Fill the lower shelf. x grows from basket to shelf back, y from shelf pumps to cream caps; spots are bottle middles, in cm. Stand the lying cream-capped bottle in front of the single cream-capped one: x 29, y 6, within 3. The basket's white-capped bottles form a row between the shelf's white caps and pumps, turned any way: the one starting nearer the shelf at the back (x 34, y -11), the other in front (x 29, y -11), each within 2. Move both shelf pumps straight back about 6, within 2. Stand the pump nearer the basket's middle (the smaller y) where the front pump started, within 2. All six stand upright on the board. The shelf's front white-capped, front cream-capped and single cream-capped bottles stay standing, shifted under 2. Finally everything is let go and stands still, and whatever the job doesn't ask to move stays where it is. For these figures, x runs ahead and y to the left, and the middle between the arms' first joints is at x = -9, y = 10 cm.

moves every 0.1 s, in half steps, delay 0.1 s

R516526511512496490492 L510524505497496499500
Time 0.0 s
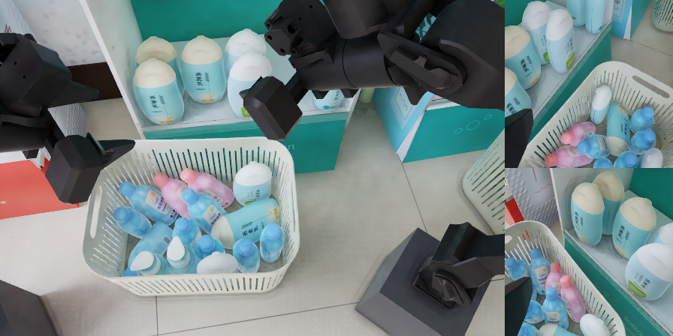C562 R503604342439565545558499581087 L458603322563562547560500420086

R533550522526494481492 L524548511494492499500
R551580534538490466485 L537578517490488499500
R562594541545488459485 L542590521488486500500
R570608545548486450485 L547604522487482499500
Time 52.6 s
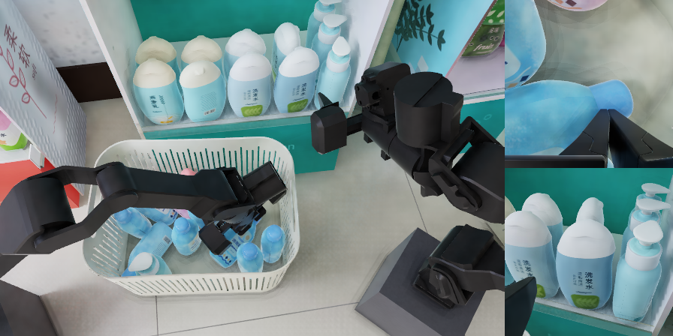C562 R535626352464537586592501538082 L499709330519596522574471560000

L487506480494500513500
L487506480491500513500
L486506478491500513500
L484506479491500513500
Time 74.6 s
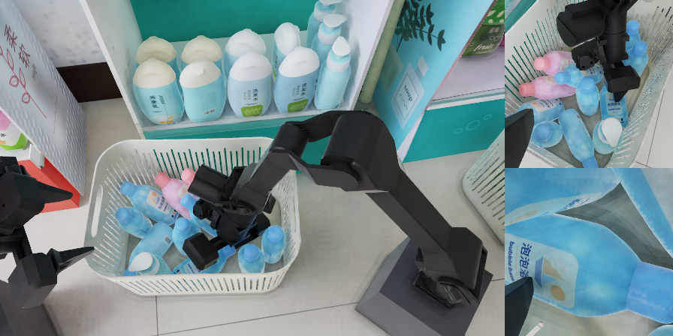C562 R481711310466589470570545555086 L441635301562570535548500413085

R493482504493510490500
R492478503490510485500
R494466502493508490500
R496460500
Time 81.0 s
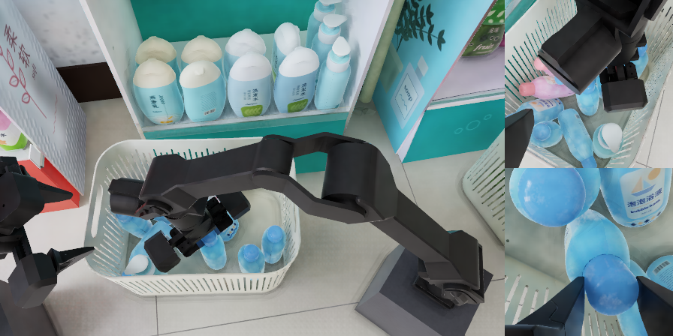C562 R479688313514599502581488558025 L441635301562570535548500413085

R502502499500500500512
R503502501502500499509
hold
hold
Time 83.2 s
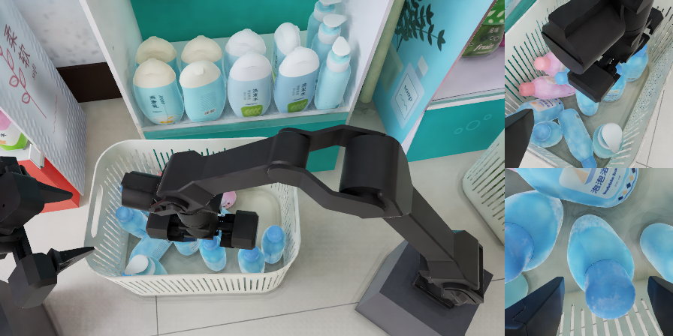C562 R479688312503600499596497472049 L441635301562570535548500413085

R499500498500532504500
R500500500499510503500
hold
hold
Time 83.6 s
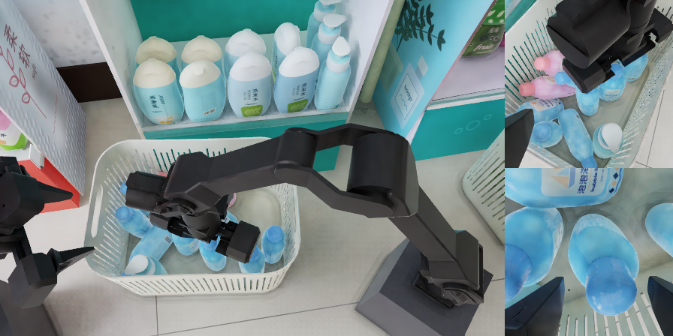C562 R479688312500600499592500460049 L441635301562570535548500413085

hold
hold
R502500499502500499492
R503500498502500499492
R502500499502500499485
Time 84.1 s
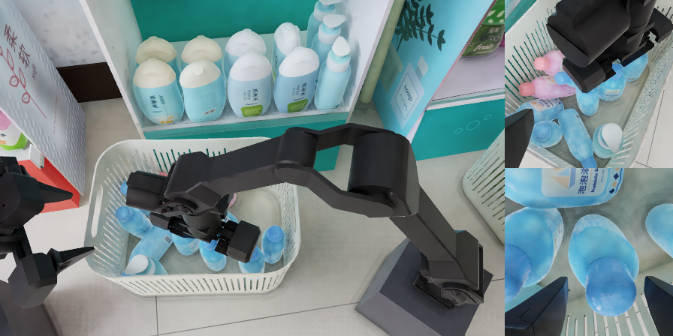C562 R479688312500600500592500460037 L441635301562570535548500413085

R502500499500500500485
R500500500500500500485
R500500500500500500485
R500498500500480500485
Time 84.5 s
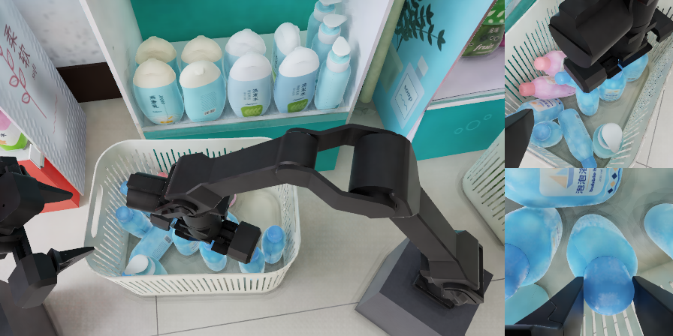C562 R479688311500600500592500460024 L441635301562570535548500413085

R500500500500462500486
R500500500502438499487
R500498500502424499492
R498498501503418501492
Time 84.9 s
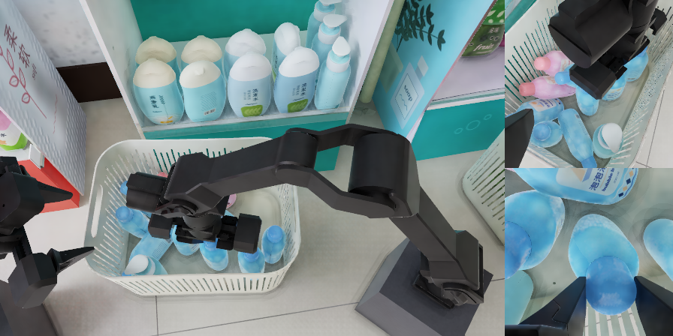C562 R479688311501600499600499497023 L441635301562570535548500413085

R497500499501420502492
R499502498500442500490
R500502500500460500490
R500500500500482500490
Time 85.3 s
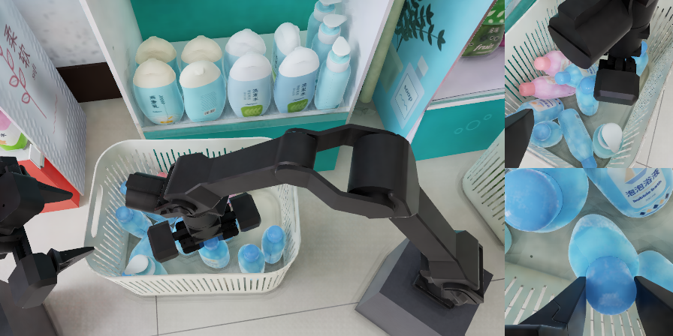C562 R479688312500600499592500538023 L441635301562570535548500413085

hold
hold
hold
R500500500500500500518
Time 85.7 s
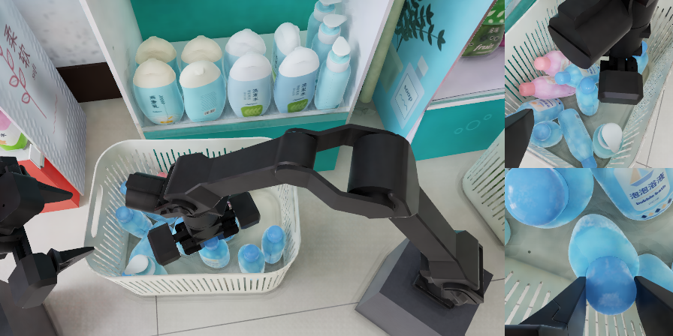C562 R479688312500600499591500542023 L441635301562570535548500413085

R500500500500500500518
R500500500500500500513
hold
hold
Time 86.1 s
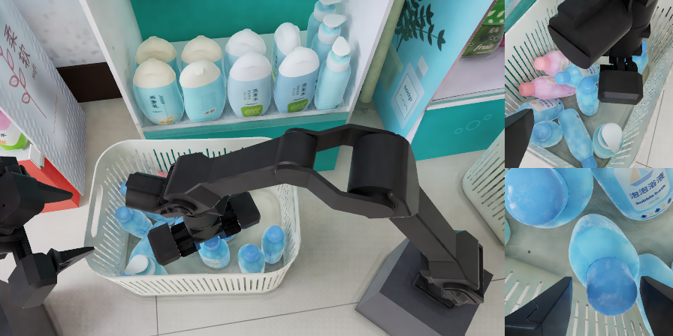C562 R479688312500600499591500541039 L441635301562570535548500413085

hold
hold
R500498500500500500516
R500496500500500500516
R502480499500500500506
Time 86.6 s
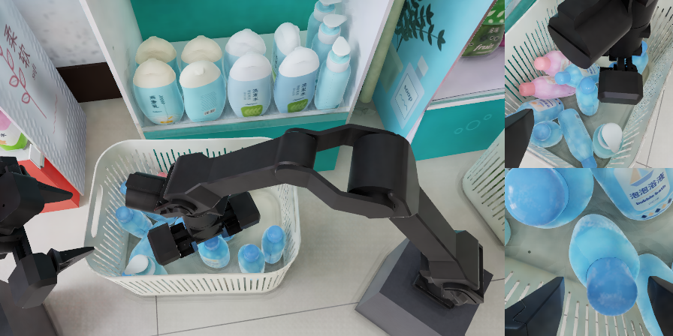C562 R479688312501600499591500541058 L441635301562570535548500413085

R500462500
R503456501502498503500
R507460503503498505500
R520458513510492512500
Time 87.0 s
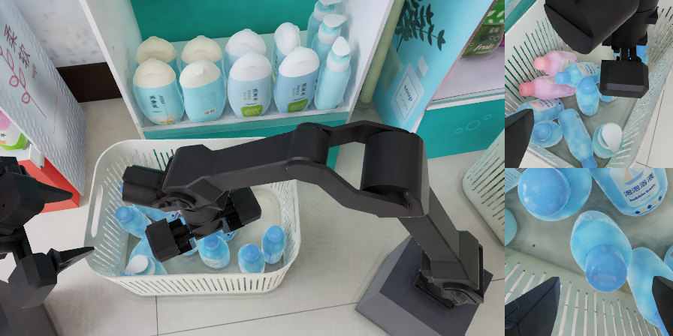C562 R480680312499600500591501542054 L441635301562570535548500413085

R532452524516490521500
R551434534525486531500
R562420541533484536500
R573408546541484538500
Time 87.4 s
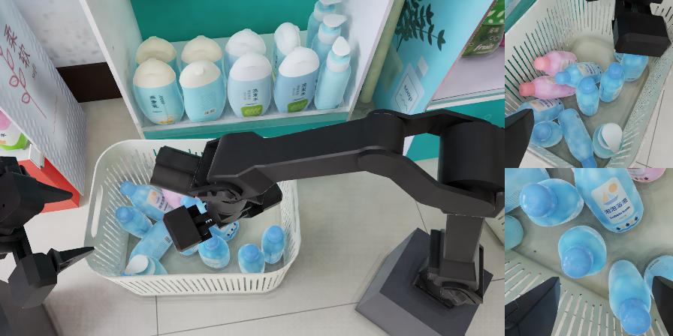C562 R489667317478597514585511551054 L441635301562570535548500413085

R575402549545486540500
R577400550550492537500
R577398550552496536500
R579398549554502529500
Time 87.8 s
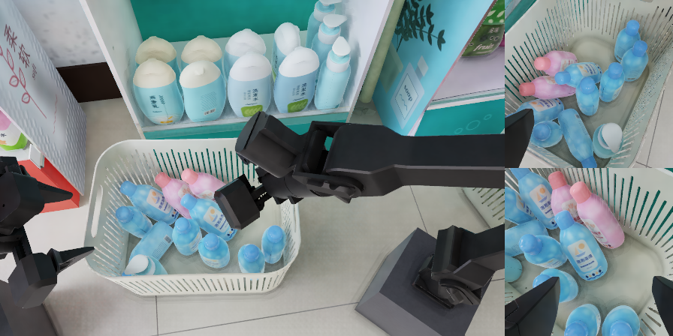C562 R504647328453578541577514562054 L441635301562570535548500413085

R580396551556506528500
R576404544553510523500
R570412543548512519500
R556432531538512514500
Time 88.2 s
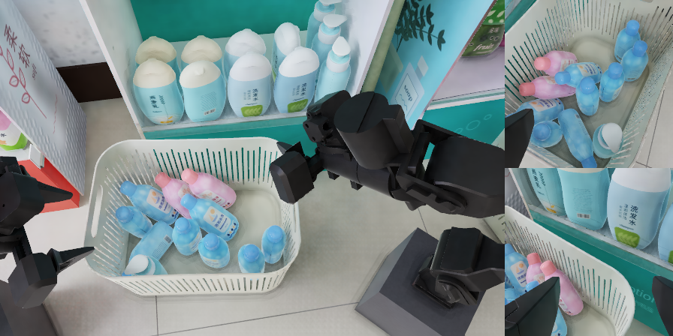C562 R518628337444550567579505562054 L441635301562570535548500413085

R545446526528512510500
R522472512515506505500
R508492505506502501500
hold
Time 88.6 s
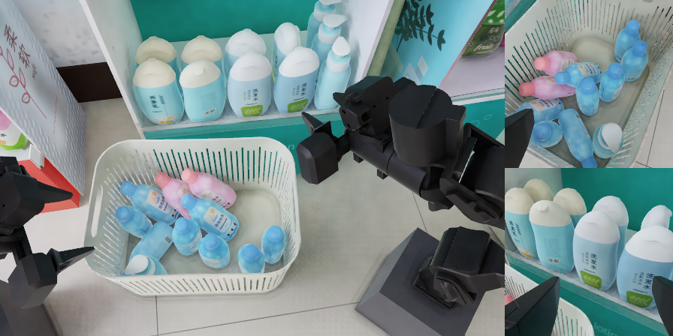C562 R523621340446538575581501558054 L441635301562570535548500413085

hold
hold
hold
hold
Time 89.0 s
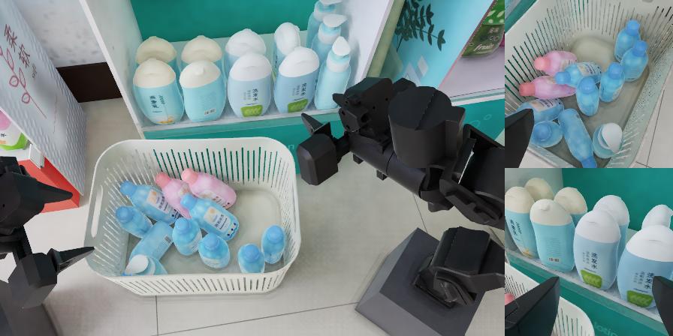C562 R523621340446538575581501558054 L441635301562570535548500413085

hold
hold
hold
hold
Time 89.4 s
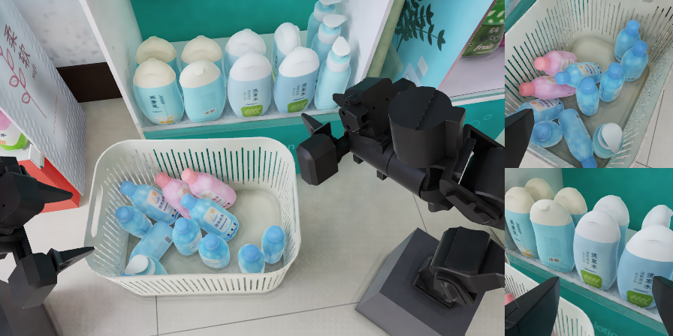C562 R523621340446538575581501558054 L441635301562570535548500413085

hold
hold
hold
hold
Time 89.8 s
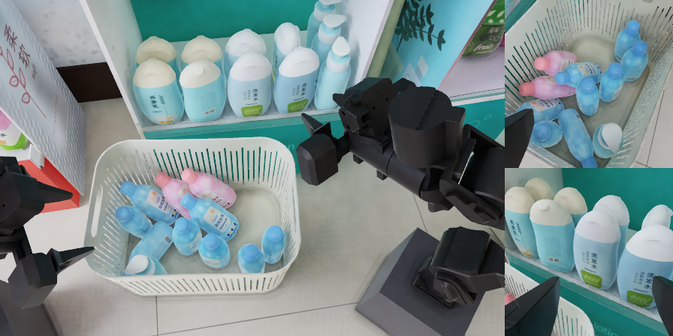C562 R523621340446538575581501558054 L441635301562570535548500413085

done
